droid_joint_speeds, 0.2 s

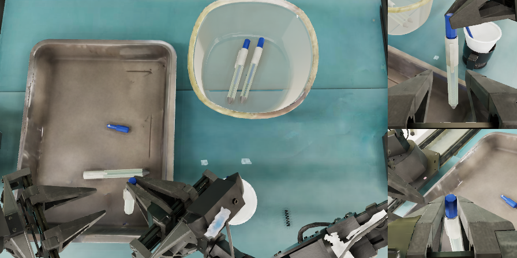R joints 28 22 6 -87 62 135, -78 78 214, 59 76 -27, 68 -65 -35, 11. L joints -53 -10 50 80 67 -131, -104 142 193, 39 -84 -37, -89 -45 8, 30. Camera -157 -4 812, 26 0 -97, 1 -100 0

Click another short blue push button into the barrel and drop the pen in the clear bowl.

[-0.21, -0.44, 0.44, 0.29, -0.33, -0.31, 1.00, 0.15, -0.17, 0.01, -0.36, -0.29, 0.69, 0.54]
